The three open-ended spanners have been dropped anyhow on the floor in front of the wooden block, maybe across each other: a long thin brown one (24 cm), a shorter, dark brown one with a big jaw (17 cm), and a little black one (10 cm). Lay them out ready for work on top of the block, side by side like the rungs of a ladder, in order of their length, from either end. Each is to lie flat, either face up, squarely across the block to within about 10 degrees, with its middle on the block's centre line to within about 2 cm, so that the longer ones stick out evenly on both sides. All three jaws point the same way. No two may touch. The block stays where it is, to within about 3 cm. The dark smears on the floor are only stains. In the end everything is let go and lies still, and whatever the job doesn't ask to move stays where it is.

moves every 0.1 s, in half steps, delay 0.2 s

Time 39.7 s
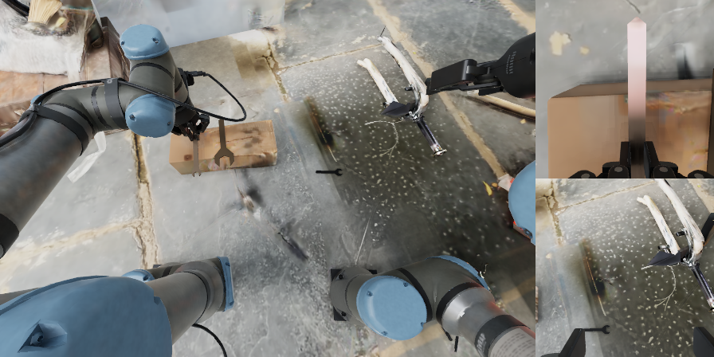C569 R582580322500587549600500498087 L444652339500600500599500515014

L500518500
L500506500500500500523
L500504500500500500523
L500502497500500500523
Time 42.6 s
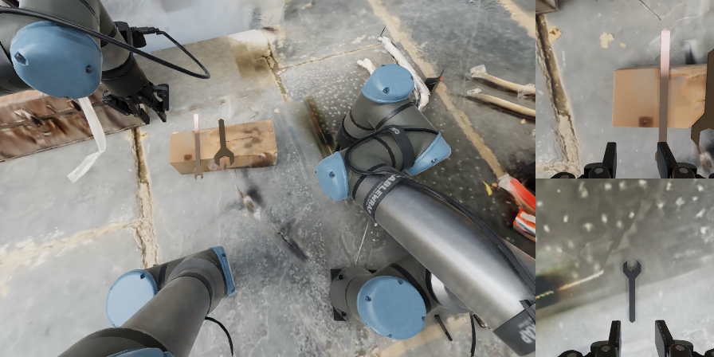C569 R553657324500600500500500400031 L430617332500600500599500515037

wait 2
R502520499
R503538500
R506570501
R507586503
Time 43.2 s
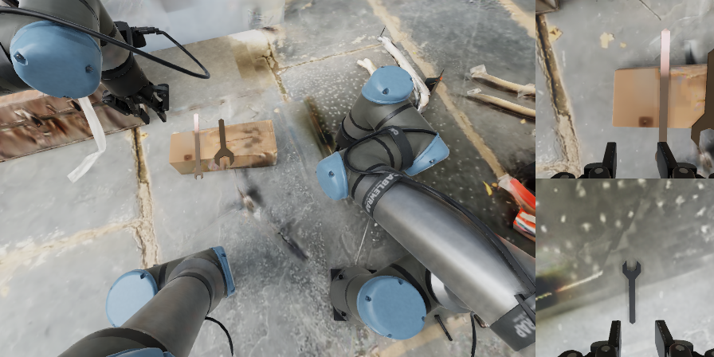C569 R553659324500600499499499400031 L430617332500600500599500515037

R506594501
R506588501
R503570500
R503556500
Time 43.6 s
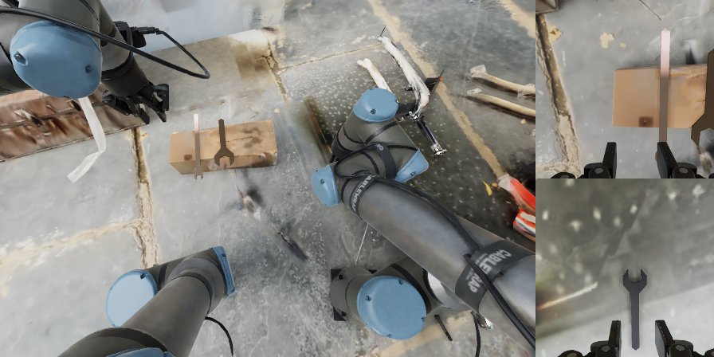C569 R554674324500600499499499400031 L430617332500600500599500515037

R500530500
R500518500
R500506500
hold
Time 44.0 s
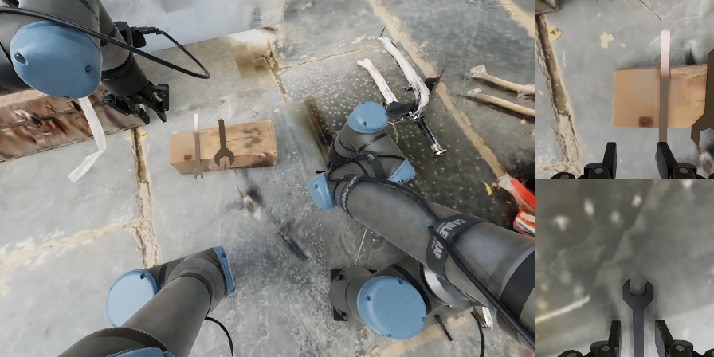C569 R554683324500600499499499400031 L430617332500600500599500515037

hold
hold
hold
R500500500500500500468
R500502500500500500468
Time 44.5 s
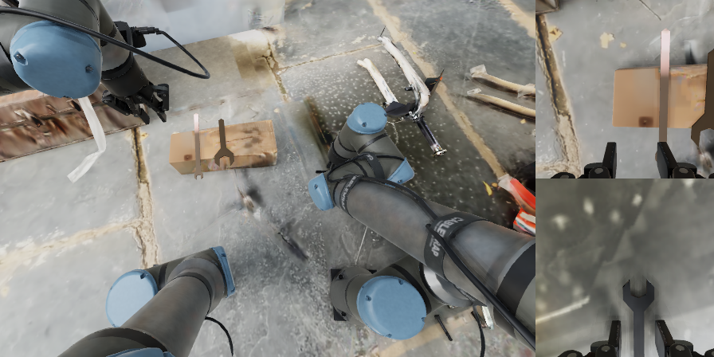C569 R554684324500600499499499400031 L430617332500600500599500515037

R500502500500500500470
R500502500500500500485
R502500499500500500491
R502500499500500500491
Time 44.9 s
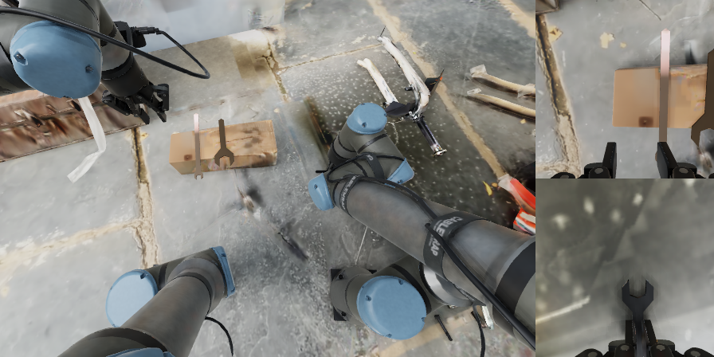C569 R554684325500600499499499400008 L430617332500600500599500515037

R500494497500500500491
R499488498
R490454503
R479426508
R447396518503512500491
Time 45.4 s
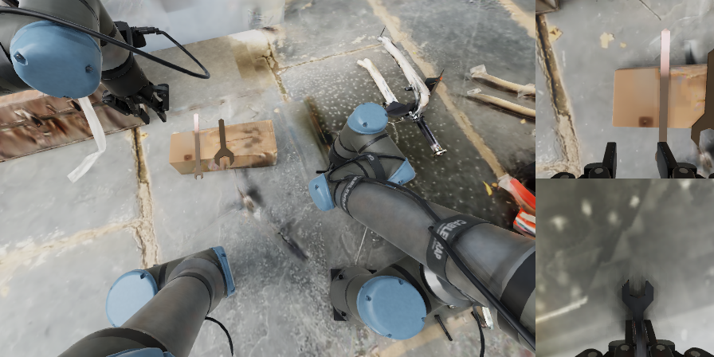C569 R554682324500600499499499400008 L430617332500600500599500515037

R422392521502524499491
R393396529502550499491
R383410532500566500491
R371428536501582502491
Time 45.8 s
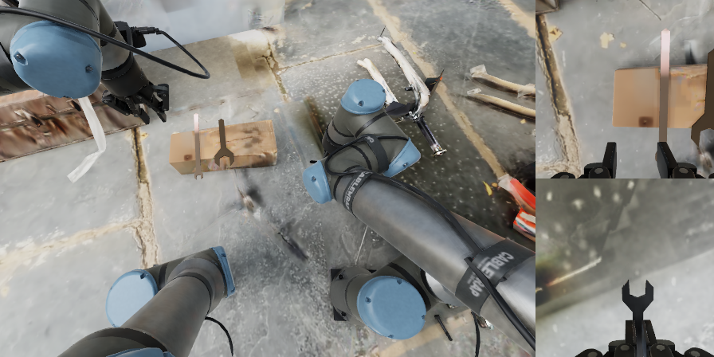C569 R544665327501600499489499401008 L430617332500600500599500515037

R366438536500586500491
R361452535502588499491
R359460537500588500491
R356476536500588500491
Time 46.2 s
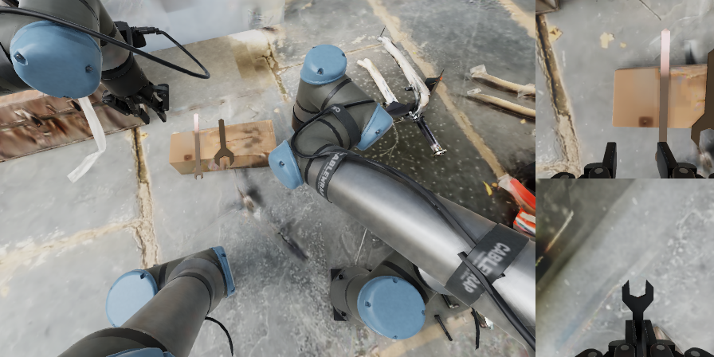C569 R521652333500600499443499418008 L430617332500600500599500515037

R357484538500588500491
R373498532502578499491
R392506528502566499491
R434510518500540500491
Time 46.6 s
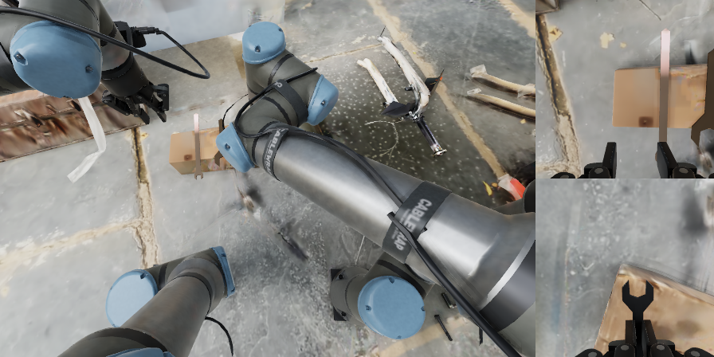C569 R495648339500600499408500461008 L430617332500600500599500515037

R461508511500522500491
R490504503500506500491
R492500503
hold
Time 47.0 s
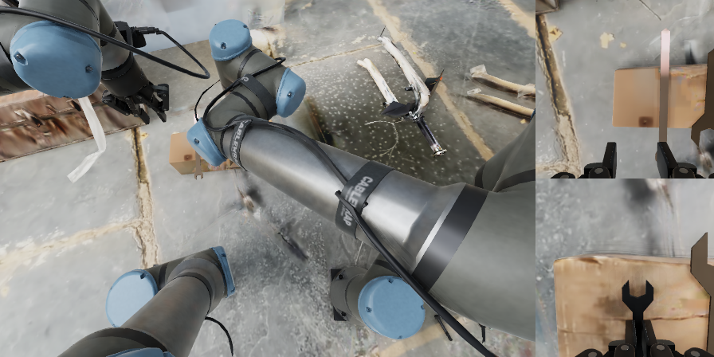C569 R484650342501600499401500484008 L430617332500600500599500515037

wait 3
R498510501
R500522500
R500534500
R500538500
R500528500
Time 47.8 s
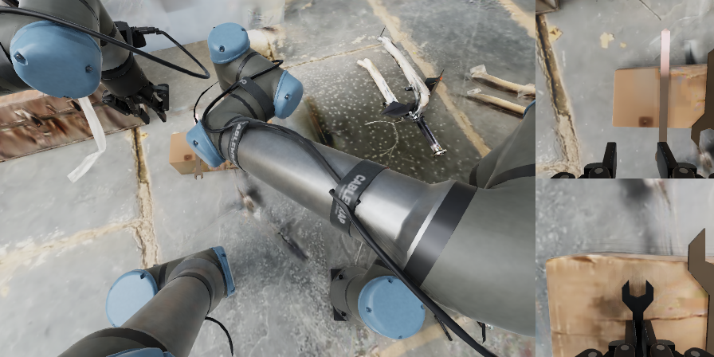C569 R483652342500600500401500485008 L430617332500600500599500515037

R502518499
R502506499500502500523
R500504500500502500523
R500502500500500500523
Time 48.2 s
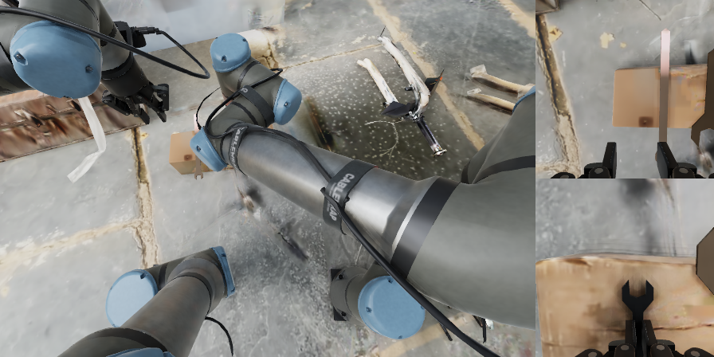C569 R483656342500600500401500485008 L430617332500600500599500515037

R500502500500500500513
hold
hold
hold
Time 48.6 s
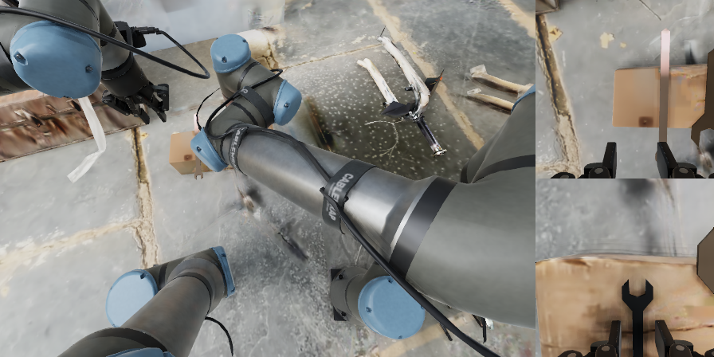C569 R483657342500600500401500485031 L430617332500600500599500515037

R502494499
R502486499
R507452490
R511422485
R534396454501500502515
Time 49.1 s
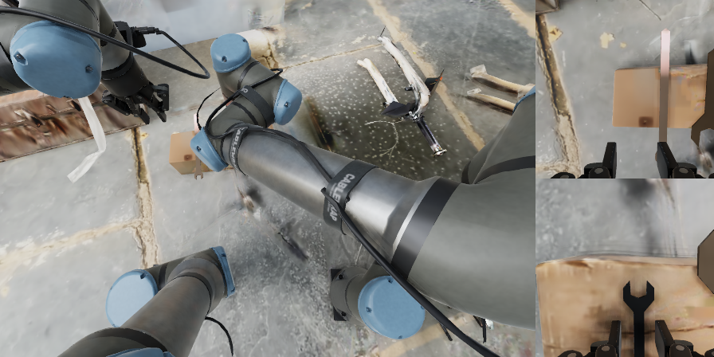C569 R484656342501600499401501486031 L430617332500600500599500515037

R549394431501500502515
R568404402501500502532
R572420394500500500520
R570440401500500500533
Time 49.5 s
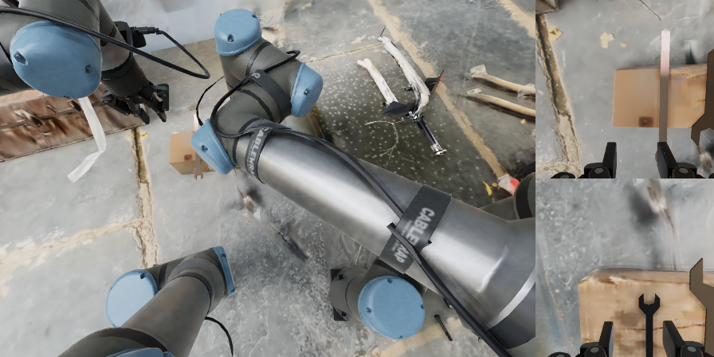C569 R490639333500600500401500486045 L430617332500600500599500515037

R560450415500500500521
R536472447500500500523
R521482468500500500512
R506494491500500500507
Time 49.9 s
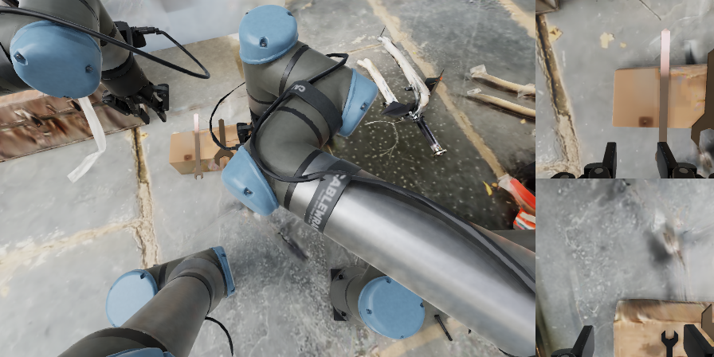C569 R502628316500600500401500486077 L430617332500600500599500515037

R504496495
hold
hold
hold
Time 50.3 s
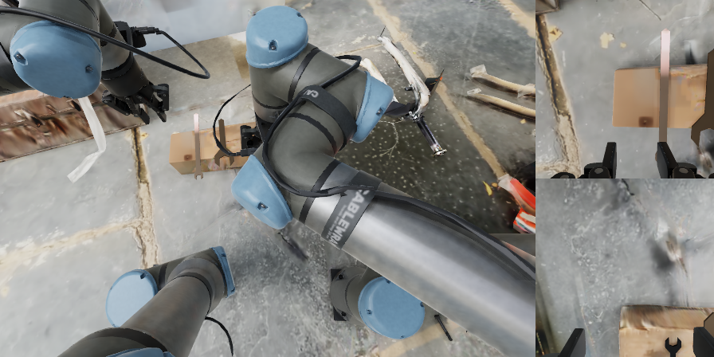C569 R503626314500600500401500486087 L430617332500600500599500515037

hold
hold
hold
hold
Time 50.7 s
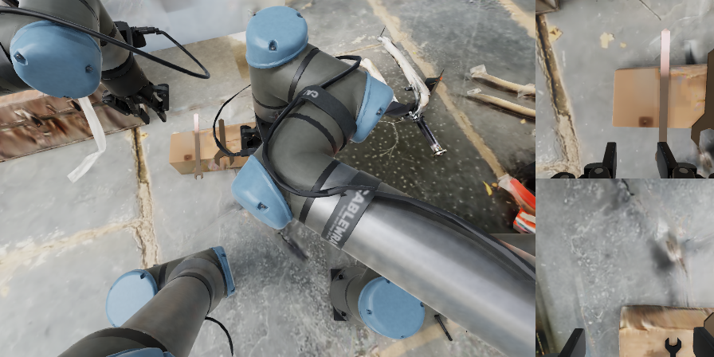C569 R503626314500600500401500486087 L430617332500600500599500515037

hold
hold
hold
hold
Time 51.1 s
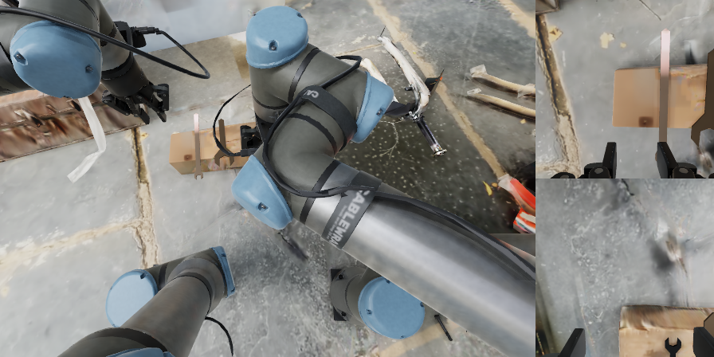C569 R503626314500600500401500486087 L430617332500600500599500515037

hold
hold
hold
hold
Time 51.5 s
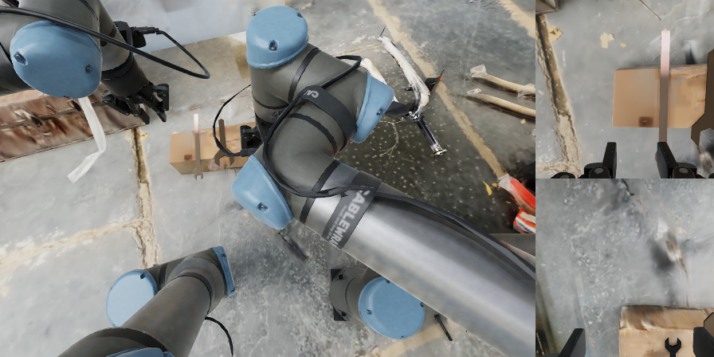C569 R503626314500600500401500486087 L430617332500600500599500515037

done
